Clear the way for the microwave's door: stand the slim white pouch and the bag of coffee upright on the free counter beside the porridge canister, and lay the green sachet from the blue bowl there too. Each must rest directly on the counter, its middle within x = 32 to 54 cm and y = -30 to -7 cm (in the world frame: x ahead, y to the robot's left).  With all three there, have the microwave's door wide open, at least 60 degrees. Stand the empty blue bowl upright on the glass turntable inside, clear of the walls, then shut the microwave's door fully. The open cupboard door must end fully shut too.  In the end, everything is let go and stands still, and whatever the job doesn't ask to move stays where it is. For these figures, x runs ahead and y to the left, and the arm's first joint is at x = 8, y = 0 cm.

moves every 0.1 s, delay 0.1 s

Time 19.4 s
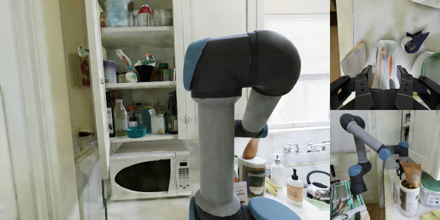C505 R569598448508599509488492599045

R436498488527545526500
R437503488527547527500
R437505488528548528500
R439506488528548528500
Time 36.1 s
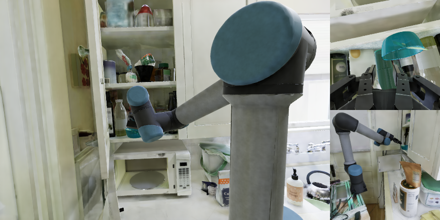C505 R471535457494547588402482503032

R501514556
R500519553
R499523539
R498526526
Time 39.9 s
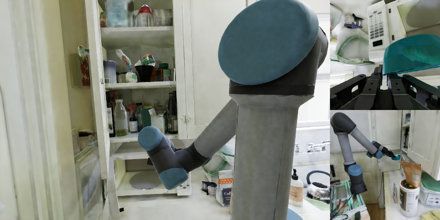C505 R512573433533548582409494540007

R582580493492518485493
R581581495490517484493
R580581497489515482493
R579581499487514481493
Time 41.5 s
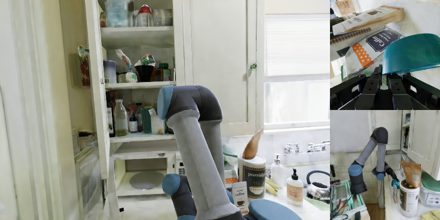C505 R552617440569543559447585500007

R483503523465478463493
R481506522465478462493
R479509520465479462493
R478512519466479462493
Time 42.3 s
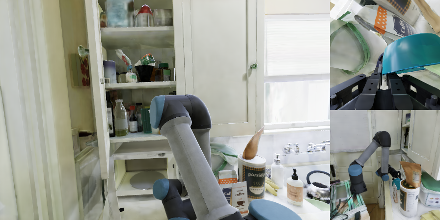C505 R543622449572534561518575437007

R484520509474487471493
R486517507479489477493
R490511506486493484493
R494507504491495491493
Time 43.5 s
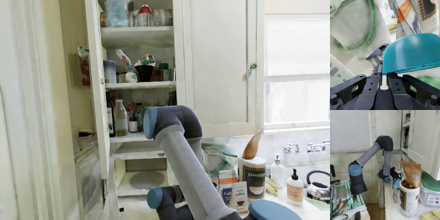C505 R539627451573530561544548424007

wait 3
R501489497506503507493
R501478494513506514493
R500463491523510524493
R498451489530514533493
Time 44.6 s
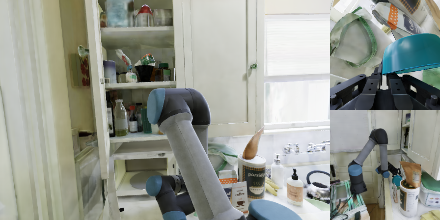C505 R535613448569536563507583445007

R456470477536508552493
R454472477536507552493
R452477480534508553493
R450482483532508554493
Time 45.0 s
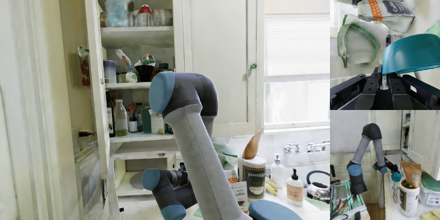C505 R526607443558541570471591470007

R449491489528509557493
R448500494525509558493
R447507499522509560493
R446511502520509560493
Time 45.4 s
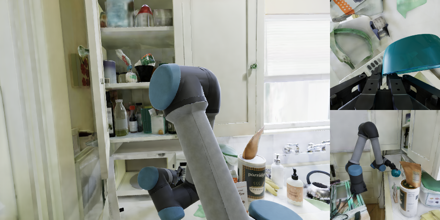C505 R512605441541546579427568498007

R445514506519509561493
R444516508519509561493
R444518530516508555493
R444519550513508549493
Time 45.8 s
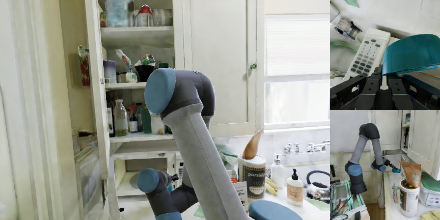C505 R499609443523548585404524513007

R447518571509506540493
R451518586507505532493
R460516594504504523493
R468514597503503516493
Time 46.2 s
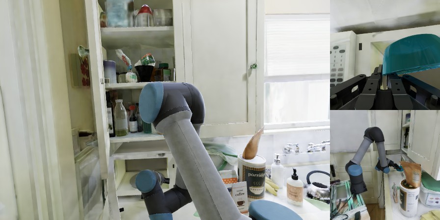C505 R486613460512547588402491519007

R477512593502502510493
R483511588501501505493
R489510572
R493510559
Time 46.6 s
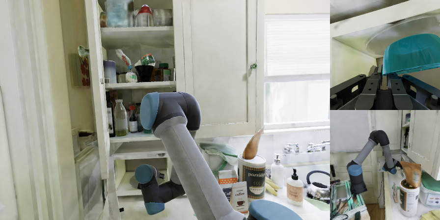C505 R481616479510546588403483520007

R496507539
R499505525
R500503514
R501502507
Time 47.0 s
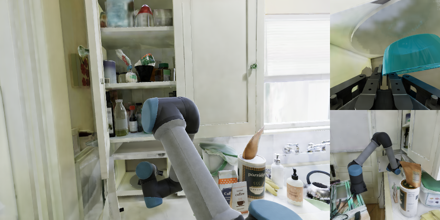C505 R480618491510546588404483520007

R501501504
R501501502
R501501502
hold
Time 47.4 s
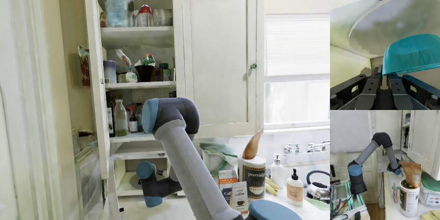C505 R480618491510546588404483520007

hold
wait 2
R500502499
R499505498
R500508499
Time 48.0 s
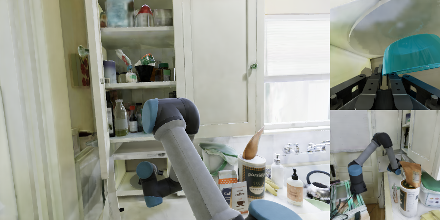C505 R480619492510546588403483520007

R500510499
R500508500
R499505500
R499503500
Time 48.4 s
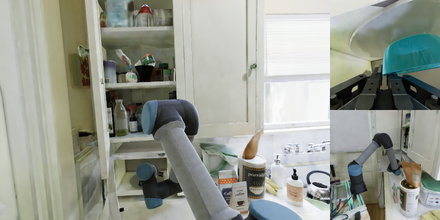C505 R480621492510546588403483520007

hold
R500499500501500501521
R500498500501500501521
R500497499500500501521
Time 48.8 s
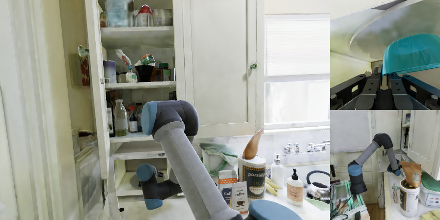C505 R480621492510546588403483520007

R500497499500500500521
R501489494500500500515
R502481488
R502476473
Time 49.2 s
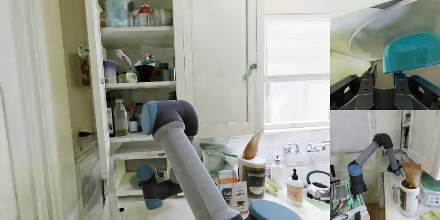C505 R480620491510546588404483520028

R501474459
R500476442
R500478429
R503480414
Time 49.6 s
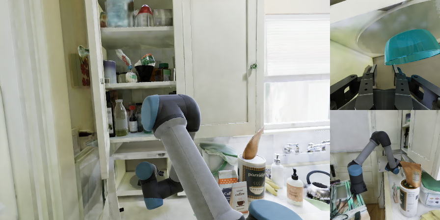C505 R481615483510546588404483520028

R506481404
R509480396498498501500
R511479392496497502500
R511477390493494504490
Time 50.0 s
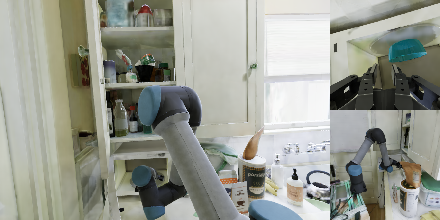C505 R481611458509547588403483519028

R511475389491492505490
R511474388489490506484
R511474388487488507484
R509472389487488507484
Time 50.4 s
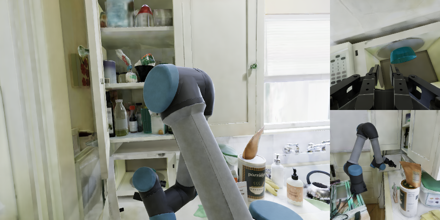C505 R483604432501554584403480514018

R507471389487487508488
R502465391488488509488
R498460393490489510490
R490453398492490512493
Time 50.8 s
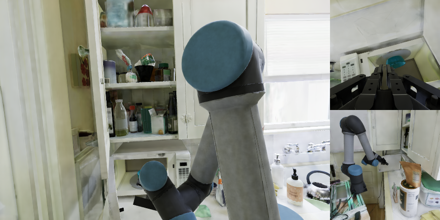C505 R482596406488562578404473506005

R484447402494491513495
R478440409496493514500
R472435414497494515500
R468430418499495516500
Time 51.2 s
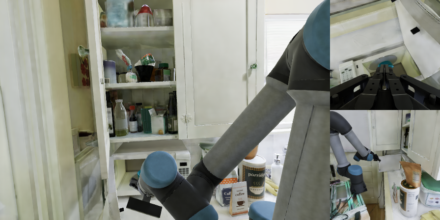C505 R477584384476563574407463501001

R465426421499495517499
R458428423499496517499
R453431424499497517499
R440443427497499516499
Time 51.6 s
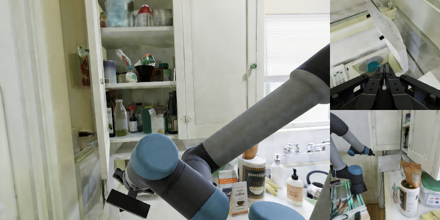C505 R467567365465560572413451498001

R430455430495501514499
R420468442495504511499
R414478454495507508499
R427486488501513501499
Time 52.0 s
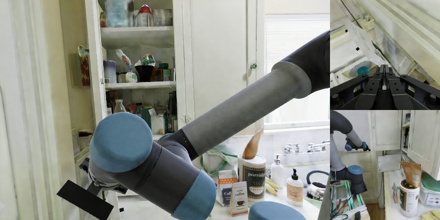C505 R452557352460558571418442501001

R443492519507518495499
R461495544512520490499
R474497559515521487499
R483497557514519488499
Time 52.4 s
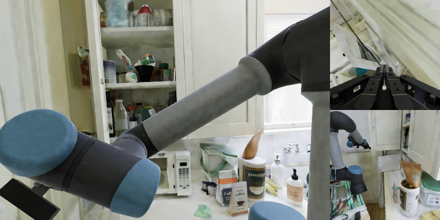C505 R437555354470556577418444509001

R489498551512516489499
R494498536508511493499
R497499523505507495499
R499499513503504498499
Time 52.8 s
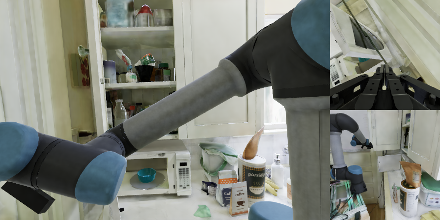C505 R433555367487549586414451516001

R500499506
R500499503
hold
hold
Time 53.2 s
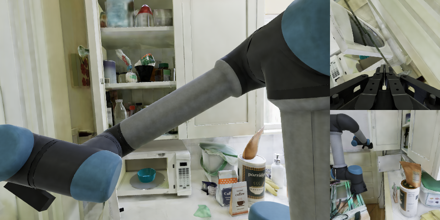C505 R433554368489548587414451517001

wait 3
R515500504500500499499
R529500509499501498499
R548500515498502496499
R563500521497504494499
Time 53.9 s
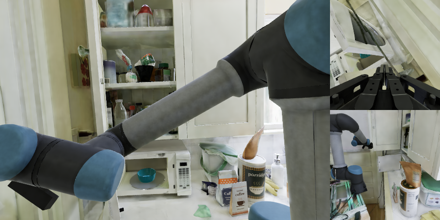C505 R437554370490549587414452517001

R576501528496506490499
R586501534495509487499
R591502542493511484499
R594502548493513483499
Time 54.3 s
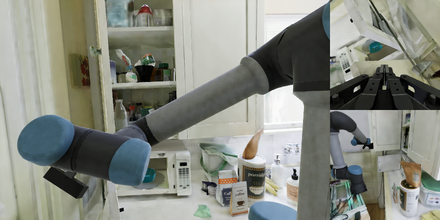C505 R453554376498551586412458523001

R593502556492515483499
R592503562492516484499
R587503568492518485499
R583503573492520487499
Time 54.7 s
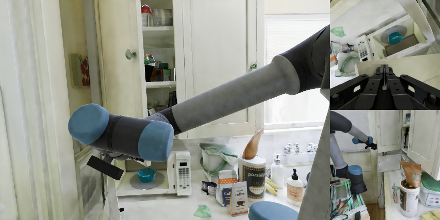C505 R477554391518556581411474538001

R576503578492522488499
R571502582493523489499
R564502587493521490499
R558502591494519491499
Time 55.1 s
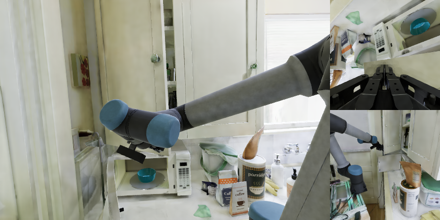C505 R493554407535558574416484553001

R548501593494515494499
R541501594494512496499
R532501591494510498499
R525501588494508499499
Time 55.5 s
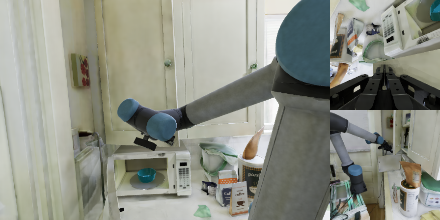C505 R507554432549559564425493565001

R518501580495507499499
R512500574495506500499
R508500562496505500499
R505500553497504500499
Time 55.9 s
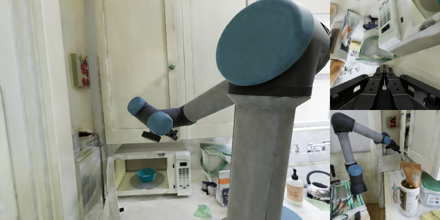C505 R511555449553561558428496570001

R503501537498502500499
R501501524
R500501513
R500500506
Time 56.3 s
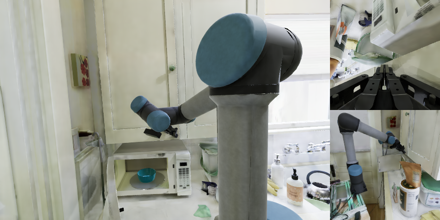C505 R513555459555562556430498572001

R499500503
hold
hold
R500500500
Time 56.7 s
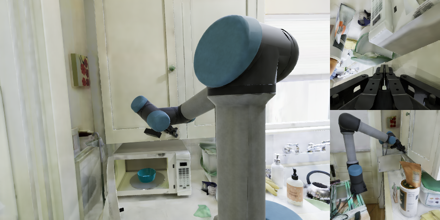C505 R512555460555563556430498572001

R500500500
R500500501
hold
hold
R501500501
hold
R500500501
R500500501
R500500502
hold
hold
R500500502
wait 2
R500500501
R500500501
R500500501
R500500501
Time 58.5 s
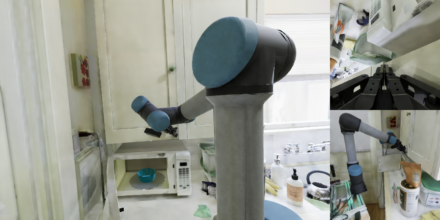C505 R513555461555563556430497571001

R500500502
R500500500
hold
R500500499
R500500498
R500500497
R500499496
R500499495
R500499495
R500499496
R500500496
R497500478
R493501461
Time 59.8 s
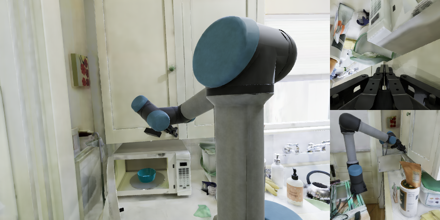C505 R512554461555563556430497571001

R478505440496493500499
R465508425493488501499
R451512416489481501499
R442515411487477502499
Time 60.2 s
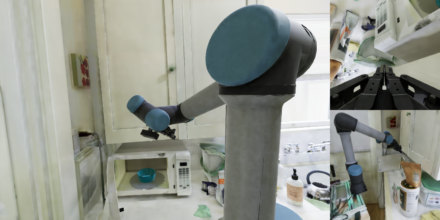C505 R508555449552564557427499568001

R436517408485474502499
R434518407484473503499
R432518406484472503499
R432518405483472503499
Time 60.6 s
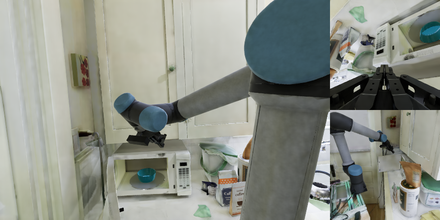C505 R490559425536573558413504549001

R432518405483472502499
R432518405483471502499
R431517405484471502499
R429517406484472503499
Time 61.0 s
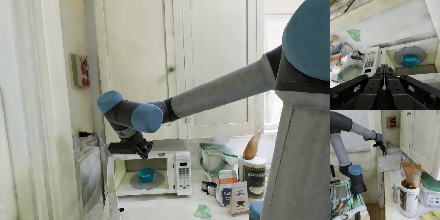C505 R473564403521582554404507527001

R423517412485473503499
R417517418486474503499
R415523434489477504499
R414530448491480504499
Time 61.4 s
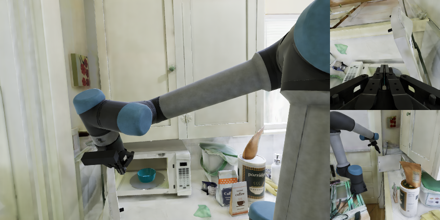C505 R454568383508588547400507504001

R432543470494486503499
R451554488496491502499
R474555502498495502499
R492552511499497501499
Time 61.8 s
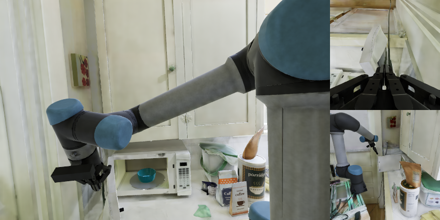C505 R439578376500590543400504493001

R514539516500500500499
R531527519500501499499
R552516525501505496499
R567509529501508495499
